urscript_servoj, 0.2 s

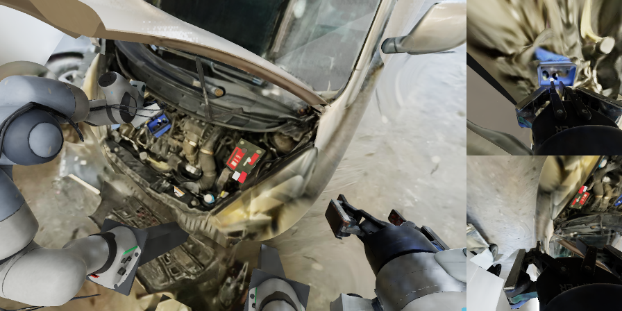R joints -3 -64 -9 -160 -3 125 -5, 345 -362 1204, 48 2 -88, 3 100 3, 88. L joints 7 49 5 -112 -8 161 -32, 562 438 682, -2 2 -100, -77 64 3, 18. Camera 305 -181 1631, 17 18 -97, 26 -96 -13
servoj([-0.0485, -1.1119, -0.1492, -2.7866, -0.0606, 2.1886, -0.0846]) # right
rq_move(1) # right
servoj([0.1185, 0.8627, 0.0922, -1.9539, -0.1355, 2.8054, -0.5632]) # left
rq_move(204) # left

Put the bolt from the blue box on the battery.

servoj([0.1468, 0.8846, 0.0656, -1.9414, -0.1483, 2.8275, -0.5410]) # left
